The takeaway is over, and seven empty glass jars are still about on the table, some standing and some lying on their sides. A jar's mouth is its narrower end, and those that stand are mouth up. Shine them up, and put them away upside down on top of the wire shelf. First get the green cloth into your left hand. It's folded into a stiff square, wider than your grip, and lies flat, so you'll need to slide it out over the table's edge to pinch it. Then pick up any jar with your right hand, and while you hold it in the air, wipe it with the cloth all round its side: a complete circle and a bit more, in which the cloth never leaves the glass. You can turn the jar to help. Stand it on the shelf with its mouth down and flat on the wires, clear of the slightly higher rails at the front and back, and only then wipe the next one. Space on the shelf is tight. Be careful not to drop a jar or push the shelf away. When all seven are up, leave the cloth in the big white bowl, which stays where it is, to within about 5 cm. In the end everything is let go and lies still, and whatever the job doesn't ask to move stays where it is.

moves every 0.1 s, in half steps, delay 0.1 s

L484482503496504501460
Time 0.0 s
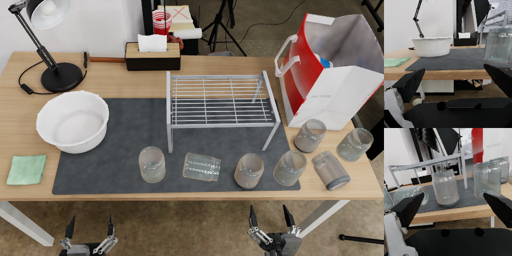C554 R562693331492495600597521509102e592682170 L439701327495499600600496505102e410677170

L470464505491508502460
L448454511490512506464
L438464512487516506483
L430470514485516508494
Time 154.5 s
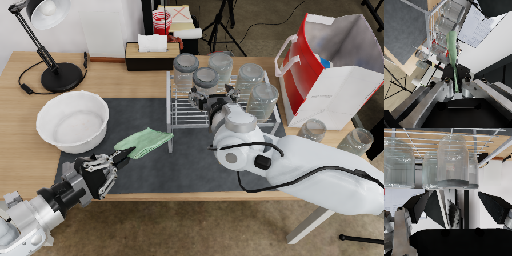C554 R519644396489541591401499489087e608604287 L477632336568517571473415546006e380568223

R497500497
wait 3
R519510486503504503514
R540522473507508505514
R554538465507510505510
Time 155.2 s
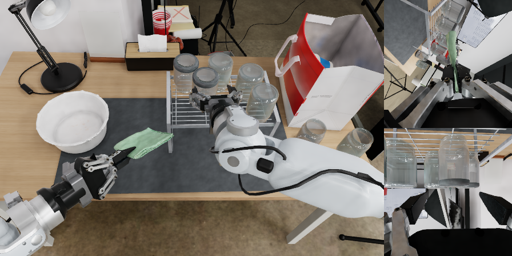C554 R522644394491539592400498491095e610605286 L477632336568517571473415546006e380568223

R553542461505508506500
R555540462507508507500
R536530474504506504500
R537534475503506503500
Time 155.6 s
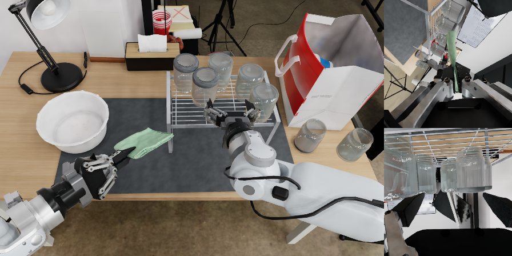C554 R533650388495533594400493497101e618609279 L477632336568517571473415546006e380568223

R548530473507506505500
R564544467507508505500e542538457
R540534475e527530470
R538534477501502501500
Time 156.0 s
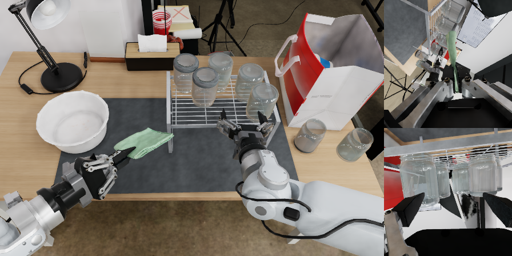C554 R543655383498528596400491501101e624614273 L477632336568517571473415546006e380568223

R548528476505502503500
R564542473504506504500
R538532480
R539532481503502500500
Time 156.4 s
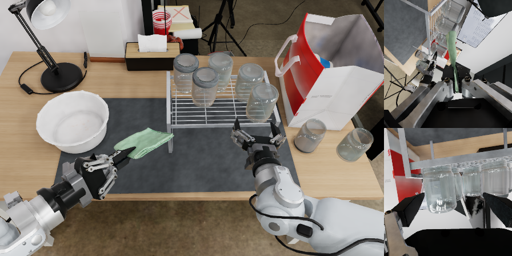C554 R552660379501525597401488504101e630617265 L477632336568517571473415546006e380568223

R549530480
R567546476501502501500
R542528484e521518460
R545532484500500500500e519516459
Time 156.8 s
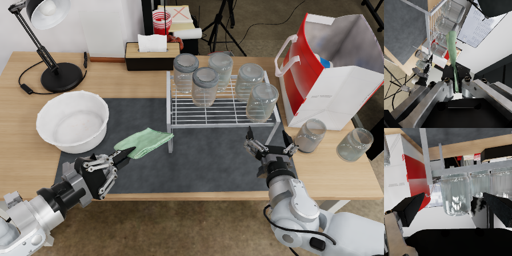C554 R562665375501522598401487504101e634619257 L477632336568517571473415546006e380568223

R552530486503498500500
R572542484501500499500
R549532489
R550530493499500496500
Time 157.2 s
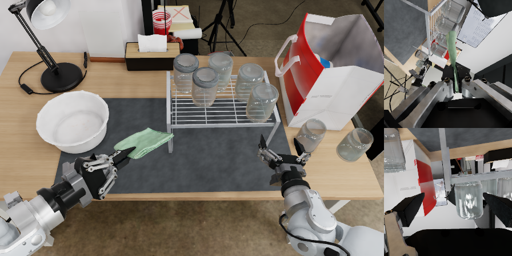C554 R572670372500520598401487502101e638621248 L477632336568517571473415546006e380568223

R556530493500496494500
R578542492500498494500
R554530495
R553530496497498497500
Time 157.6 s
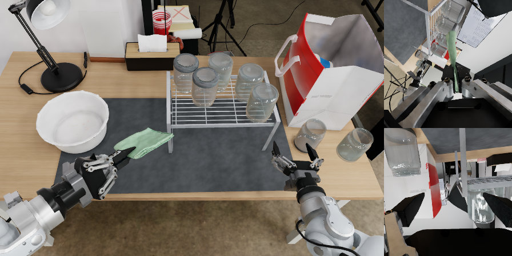C554 R582675371498520598401490500101e641620240 L477632336568517571473415546006e380568223

R557532498498494494500
R581542498498496491500
R552530499498498494500
R555530502499498496500
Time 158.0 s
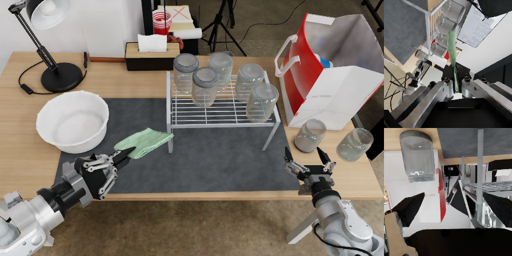C554 R593681371495521598400493496101e642620234 L477632336568517571473415546006e380568223

R555534505499494496500
R576542504498496491500
R556530503499498493500
R543524510
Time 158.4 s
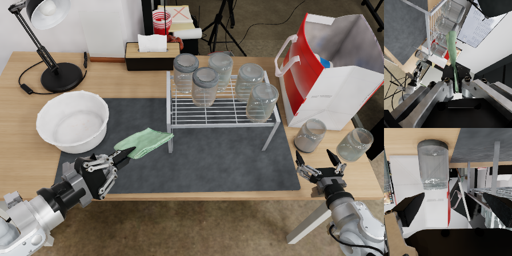C554 R602686372491521597400496492101e643620232 L477632336568517571473415546006e380568223

R530522516499498499500e500514506
R526522517499498499500e498514507
R526518514500498497500
R518516511
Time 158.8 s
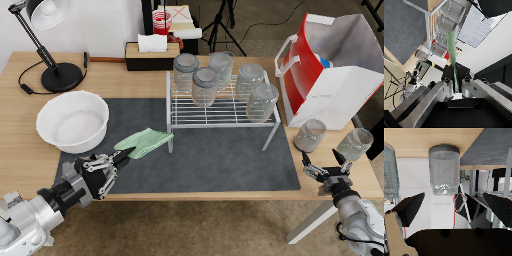C554 R608689374490521597400498490101e643621233 L477632336568517571473415546006e380568223

R518512511
R514512509
R512512508499498499500
R512512508
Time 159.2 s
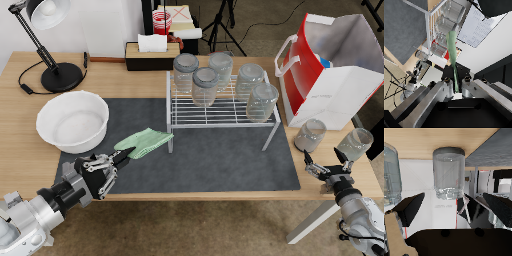C554 R611691376489521597401498489101e642622235 L477632336568517571473415546006e380568223

R514512506
R507510505
R503508500
R501506499
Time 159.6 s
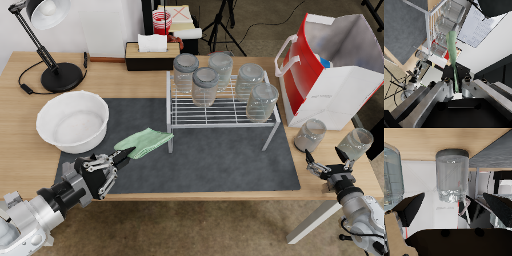C554 R612692378489522597401499489101e642622236 L477632336568517571473415546006e380568223

R501506499
R501504499
R501504499
R501504499
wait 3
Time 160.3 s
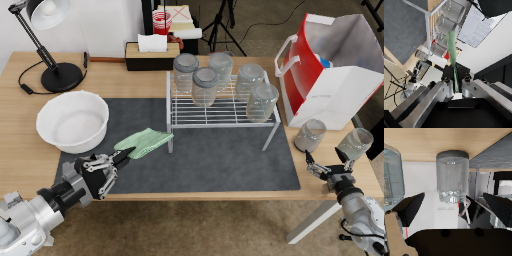C554 R612693377489522597401499489101e642623236 L477632336568517571473415546006e380568223

hold
R496504517
R494508535500500497500
R493510546
R499508547
R502506541
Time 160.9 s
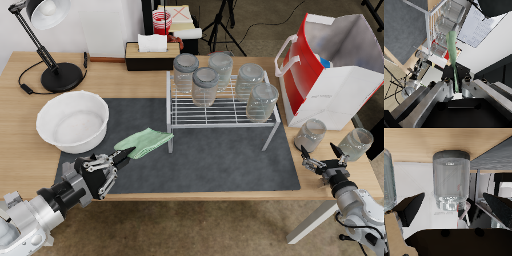C554 R611695384489522597401500489101e640625242 L477632336568517571473415546006e380568223

R501506531
R502504520
R501502516
R501502516
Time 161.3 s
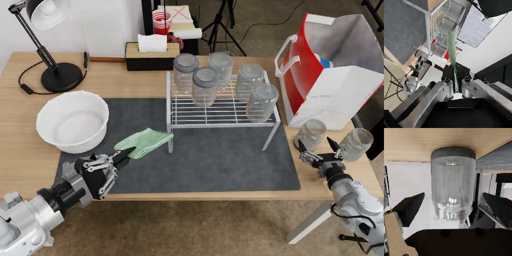C554 R611696390489522597401500489101e638626247 L477632336568517571473415546006e380568223

R499502517
R501502516
R501502516
R501502516
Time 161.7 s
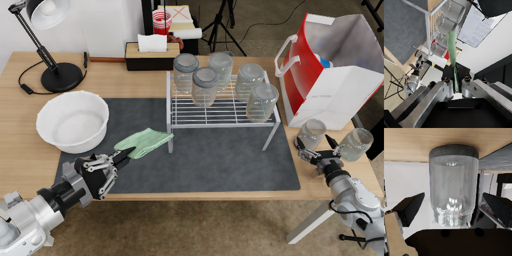C554 R610696393489522597401500489101e637627249 L477632336568517571473415546006e380568223

R499502511
R501500504500500500460e499510499
R501500501500500500460e500508494
R503498500500500500460
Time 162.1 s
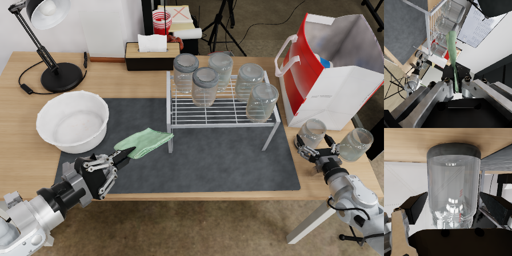C554 R610697394489522597401500489082e637628250 L477632336568517571473415546006e380568223

R503498500500500500460
R503498500500500500460
R503498500500500500460
hold
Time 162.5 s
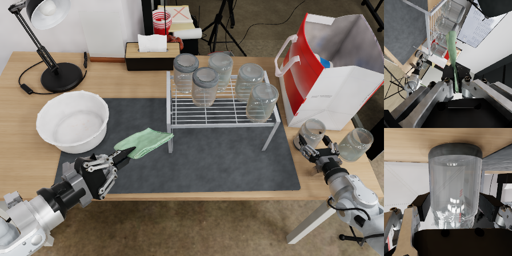C554 R610697394489522597401500489073e637628250 L477632336568517571473415546006e380568223

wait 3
R486478491496502501490
R473456479490502504490
R447454467484502506490
R433464464481502506490
R422478457480502507490
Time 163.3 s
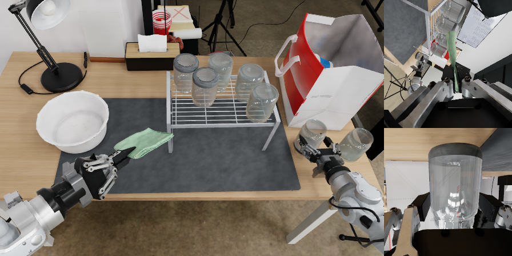C554 R606693389492532594400497492073e639624245 L477632336568517571473415546006e380568223

R446480473490500506490
R446482473488500505490
R448490463480504504490
R427480458480502507490
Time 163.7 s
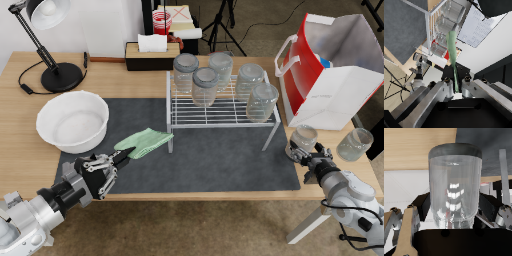C554 R597692382493544589400493496073e640622242 L477632336568517571473415546006e380568223

R448480474488500505490
R450484474488502505490
R448490463483506505490
R426484456478502506490
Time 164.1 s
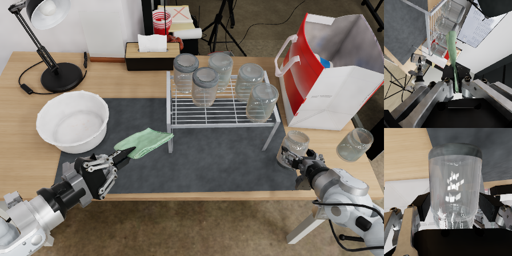C554 R588691375495556583401489501073e640621242 L477632336568517571473415546006e380568223

R445484474487500503490
R449480479490502504490e495508515
R444486467481504506490e493510522
R424484460480502507490
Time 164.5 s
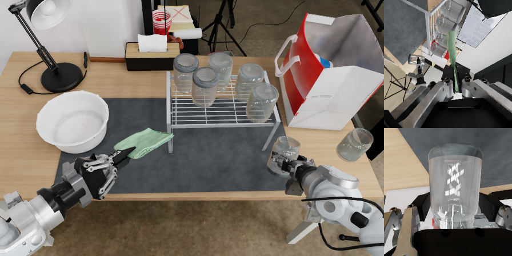C554 R579690368496566575401487506073e640621245 L477632336568517571473415546006e380568223

R450486477490502504490
R450482480488502505490
R444482470483506507490
R425472470481504509490
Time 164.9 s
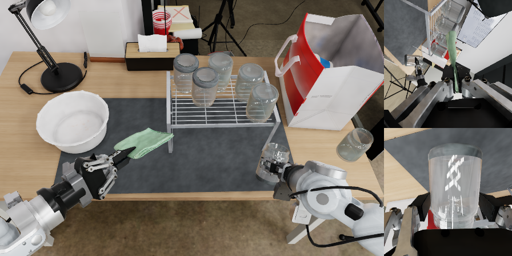C554 R569689361496575566402484512073e638621250 L477632336568517571473415546006e380568223

R453480483488500505490
R455476489490502506490
R446478478483506507490
R428468479482504510490
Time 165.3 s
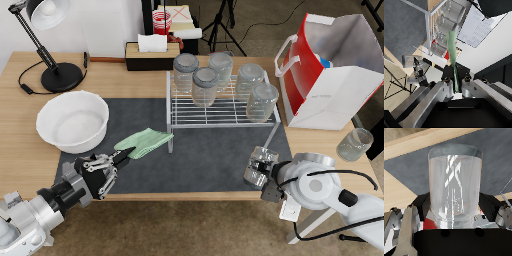C554 R558686355493582556404480518073e634620258 L477632336568517571473415546006e380568223

R432464483482506510490
R434462489481508512490
R431460492481508512490
R437460495482508513490
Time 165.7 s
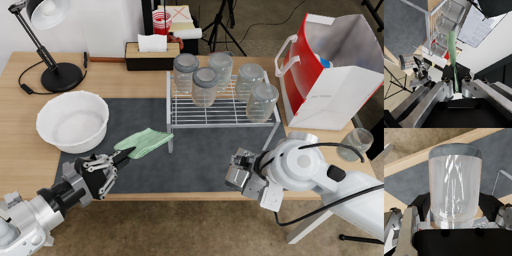C554 R544680351489590543406476526073e628617268 L477632336568517571473415546006e380568223

R436458498482508513490
R438458499482508513490
R460470503491504508490e474460525
R450460507487508509490e464448532
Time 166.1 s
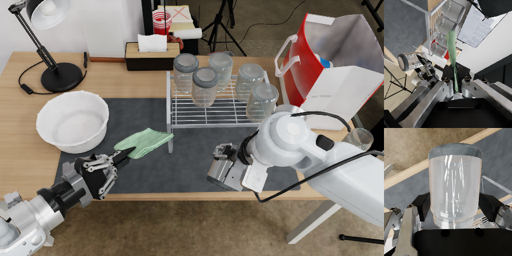C554 R531673349482593532410471534073e620614278 L477632336568517571473415546006e380568223

R426446504475512514490
R403430511472512517490
R408428515472514517490
R407428516471516515490e415440546
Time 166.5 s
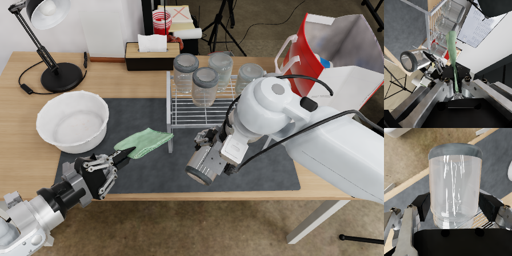C554 R516664348475595516416470546074e609606286 L477632336568517571473415546006e380568223

R407428516469516514490e408434541
R431438519477512507490
R450450515483510505490
R474472510491506502490e466472507
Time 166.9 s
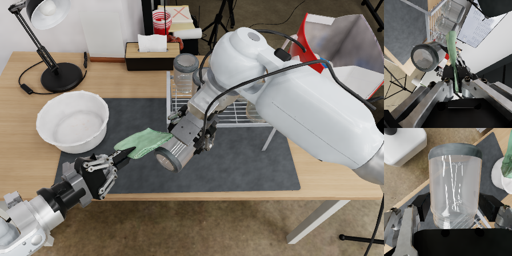C554 R499651350468595499423474558074e593597294 L477632336568517571473415546006e380568223

R488488505e489476499
R504498504
hold
hold
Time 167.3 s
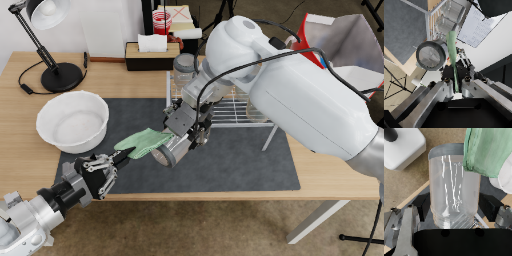C554 R497649351467594498424475561074e589594295 L477632336568517571473415546006e380568223

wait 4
R494488502
R488476508
R493478504502498506490 L500500500492498491495
R500484500505496512490e524468479 L500500500484496482495
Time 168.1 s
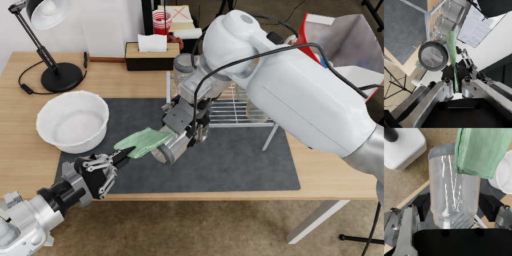C554 R496647351467594498424475560074e589592295 L477632337568516572471416546006e380568223

R506486495507494520490e549472467 L503504497469494468495
R512484495511494522490 L503506495457492455495
R509482495510494529490 L505506493451490448495
R502478493509494535490 L506504495448490445495
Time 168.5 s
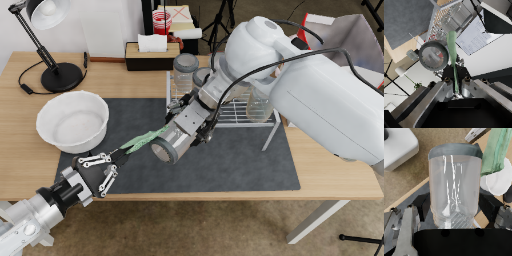C554 R498644351454589501426461555074e598590289 L477632337567515572448441561006e378571222

R499476493508498536490e564526467 L507500493447492443495
R498476494505500536490e559526467 L507500493447492443495e475548484
R495476497505502536490 L509500492447490443495e474552486
R494478500506504537490 L509496492448490442495
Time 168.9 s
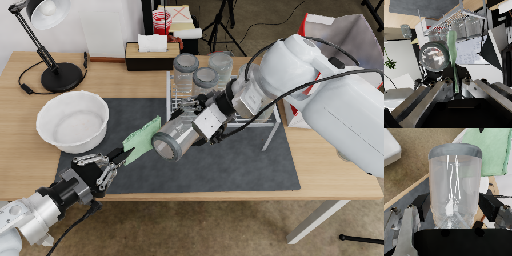C554 R498640350434575505437442552074e610596283 L476632337567516573427495568006e374579219

R492478500506508537490 L512496489448492442495
R491480502507510534490 L512496489447492440495
R487482503508512533490 L512492492450492440495
R486484505508516533490 L512492492450492440495
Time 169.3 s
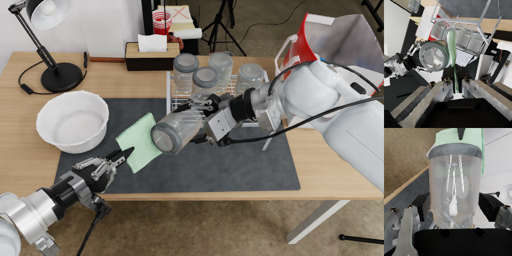C554 R497634352418555513458425552074e620604276 L476633337567516573431551551006e370589217

R486492502508518530490 L510492494448490442495
R484498501508518527490 L509490495448490442495e493530495
R482500500510518526490 L509490495450490440495
R481504503510520523490e518544481 L506490498450488440495
